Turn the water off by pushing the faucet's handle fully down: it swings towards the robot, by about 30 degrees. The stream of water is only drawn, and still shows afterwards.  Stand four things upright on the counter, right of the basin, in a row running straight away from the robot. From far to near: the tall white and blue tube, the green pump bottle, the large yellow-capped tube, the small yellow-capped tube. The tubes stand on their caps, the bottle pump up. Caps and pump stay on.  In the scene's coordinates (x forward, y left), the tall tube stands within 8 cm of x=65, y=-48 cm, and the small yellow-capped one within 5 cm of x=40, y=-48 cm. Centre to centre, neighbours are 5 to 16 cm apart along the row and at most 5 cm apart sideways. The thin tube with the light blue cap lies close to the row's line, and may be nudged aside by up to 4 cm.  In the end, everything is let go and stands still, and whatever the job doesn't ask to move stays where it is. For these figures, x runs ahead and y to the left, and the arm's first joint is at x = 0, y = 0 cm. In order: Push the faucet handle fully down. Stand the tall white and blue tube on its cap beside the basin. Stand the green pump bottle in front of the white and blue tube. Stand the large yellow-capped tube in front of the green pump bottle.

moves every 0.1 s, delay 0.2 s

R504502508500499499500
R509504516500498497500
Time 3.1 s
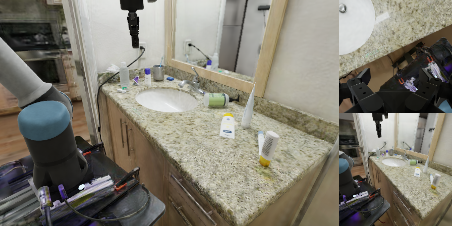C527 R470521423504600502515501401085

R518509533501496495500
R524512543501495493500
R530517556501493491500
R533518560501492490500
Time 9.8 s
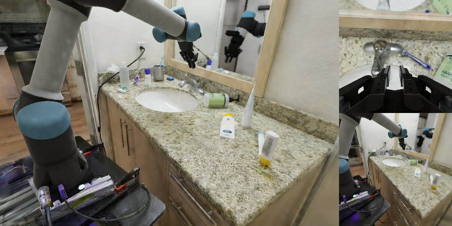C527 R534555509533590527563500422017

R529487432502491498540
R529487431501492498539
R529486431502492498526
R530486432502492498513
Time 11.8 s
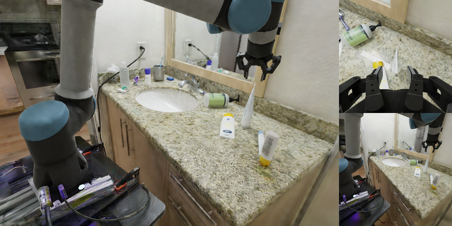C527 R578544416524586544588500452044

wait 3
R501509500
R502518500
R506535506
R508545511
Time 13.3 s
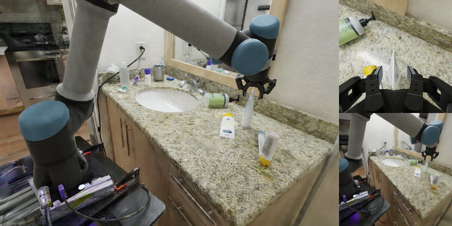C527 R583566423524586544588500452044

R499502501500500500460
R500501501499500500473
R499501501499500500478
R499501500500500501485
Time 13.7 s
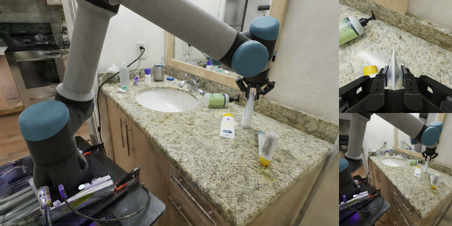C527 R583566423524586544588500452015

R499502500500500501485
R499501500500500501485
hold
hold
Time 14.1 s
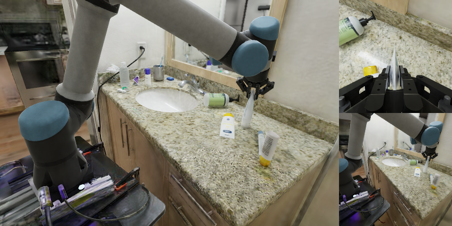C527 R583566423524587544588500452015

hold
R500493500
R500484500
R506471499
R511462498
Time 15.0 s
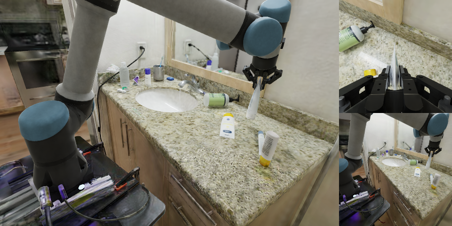C527 R591555422523587544588501452015

R564497487
R559494488
R546503491
R537514492
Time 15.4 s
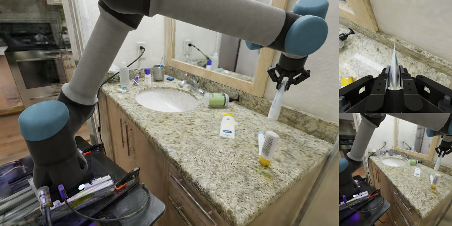C527 R613554419523587544588500452015

R521525495
R512529497
R503523498
R502516499
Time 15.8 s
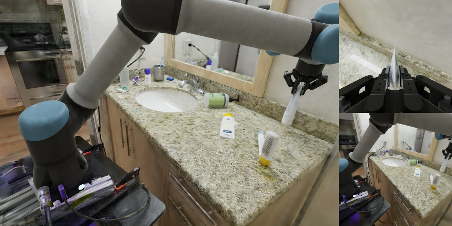C527 R623561417523587544588500452015

R501509499
R501509499
R500505499
R500503500
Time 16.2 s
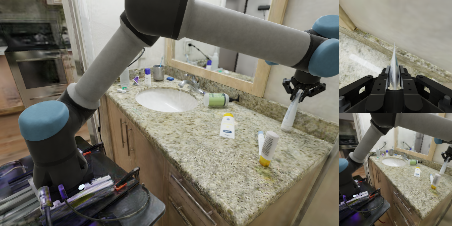C527 R624566417524587544588500452015

hold
hold
R500501499500501500528
R500501500500501500528
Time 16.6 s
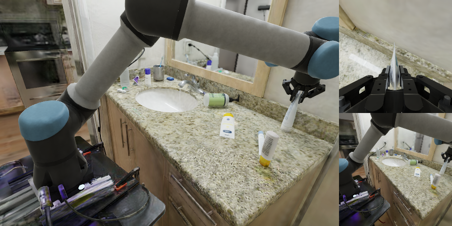C527 R624566417524587544588500452015

R500500500500500500528
R499500500500500500517
R498491497
R496481494
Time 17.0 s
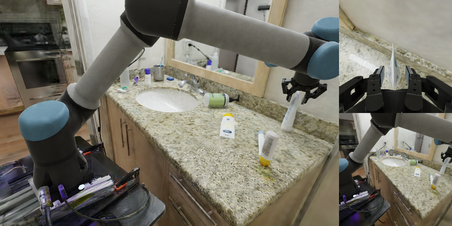C527 R624567417524587544588500452042

R494462490499501500500
R492448489499503500500
R495446497497508501500
R498453506496513502500
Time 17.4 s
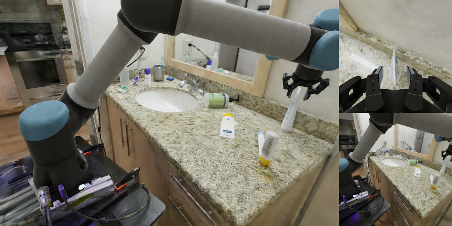C527 R622557414524587543587501450042

R489470524494519504500
R477482536493522505500
R461498548493524506540
R454507551493524507540
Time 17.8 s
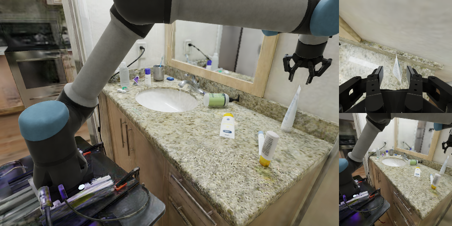C527 R617546421527591531574501433042

R448514553494523508540
R448516553494522508529
R448518552496520508516
R448519552496520508500
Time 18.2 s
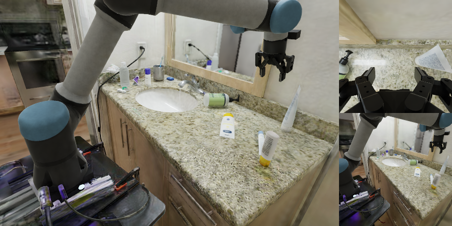C527 R599552439524596515551500414082

R449519552497519508500
R449520552497519509500
R450521551498518509500
R450522550498517509500
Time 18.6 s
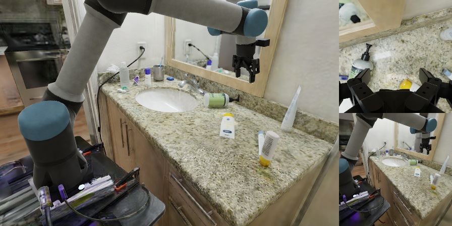C527 R580560457516599505528500404085

R458519543499514508500
R464517536499512507500
R476512524500508505500
R483508518500506503500
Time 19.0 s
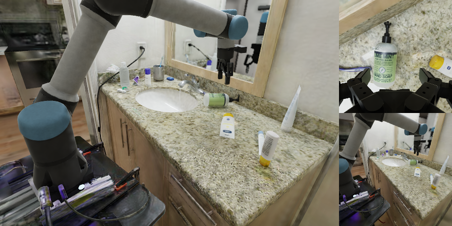C527 R563567473506600501509500400085

R493503508
R496502504
hold
hold
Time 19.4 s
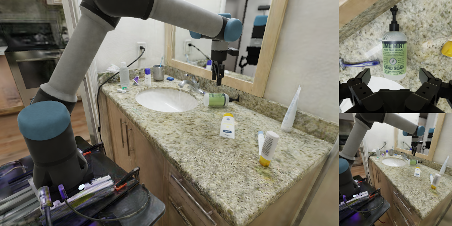C527 R559569477504600501504500400085

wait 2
R498508502500500504500
R497517502499500507500
R496535502499499513500
R497546501500499517500
R500547500500500517500
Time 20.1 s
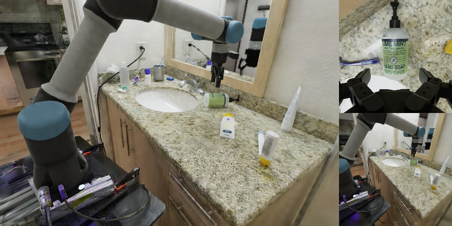C527 R558575478496600499504500400085

R503540500500500514500
R504528499500500508500
R504522499500500504500
R503512499
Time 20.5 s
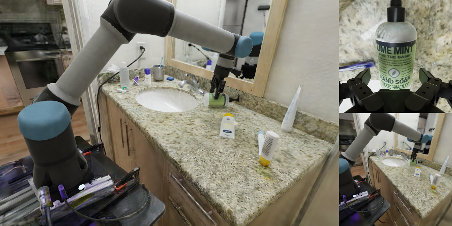C527 R558591478477597499505500400085

R502509499
R502503499500500500490
R502502499500500500490
R501501499500500500460
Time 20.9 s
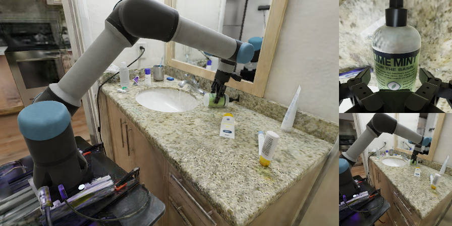C527 R558594478476597499505500400085

R501501499500500500460
R501500499500500500460
R501500500500500500460
R501500500500500500460
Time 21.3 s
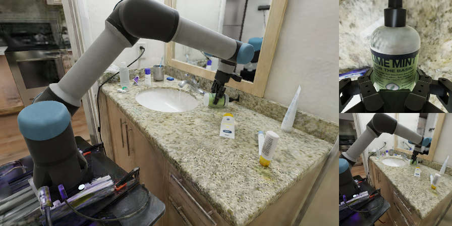C527 R558594478476597499505500400064

R501500500500500500460
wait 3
R496492497
R491484495
R487469486500498499490
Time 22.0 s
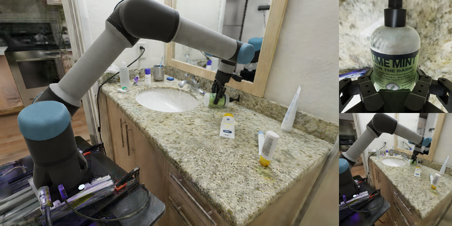C527 R558594478476597499505500400063

R485459480500496497490
R494459467501488492490
R504465461502483489490
R521478451503475484490
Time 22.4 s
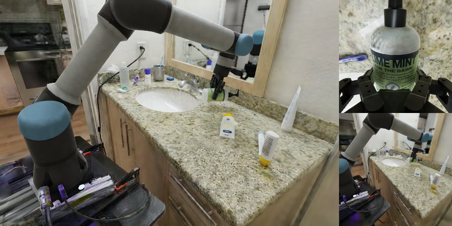C527 R554582471479598497510500401063

R530485448505472482490
R536491446507469480490
R535491448509469481490
R535492451511469481490
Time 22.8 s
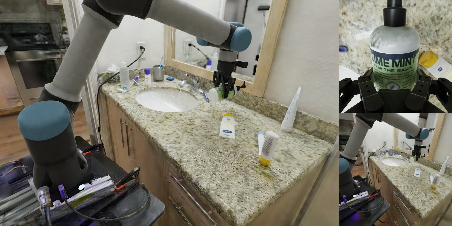C527 R564577452500600501543500410063

R535492453513470482490
R535492456516470482490
R535493457517471484490
R534493460519472485490
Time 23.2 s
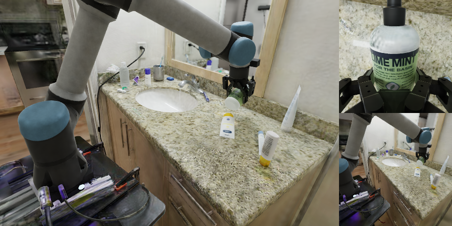C527 R578576435518596521575500433063

R534494461521473486490
R532495463524474487490
R532496464526475489490
R531496468527477491490
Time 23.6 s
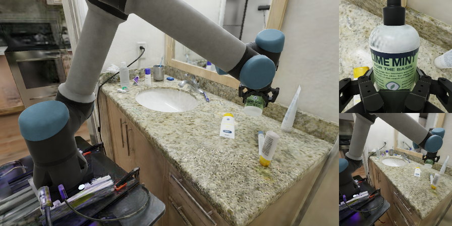C527 R591574421521582553593500464063

R531496470528479493490
R527496475527483495490
R523497478525486496490
R518500483521489497490
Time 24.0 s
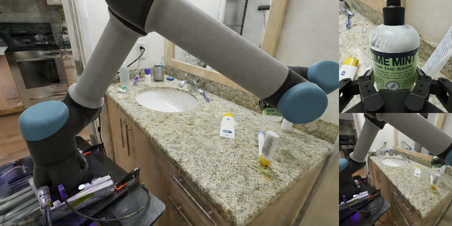C527 R603573410507556582600500491063

R516502485518491498490
R514511487516492499490
R513520488515493500490
R509530492511495500490
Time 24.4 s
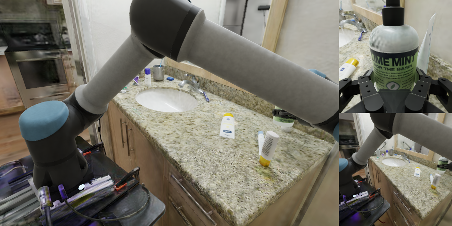C527 R609574405497534594600500504063

R506534495506497500490
R503528498
R502519499
R500510500
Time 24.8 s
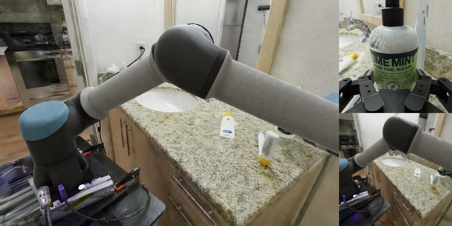C527 R611586402491524597600500509063

R500508500
R500504500
R500502500
hold
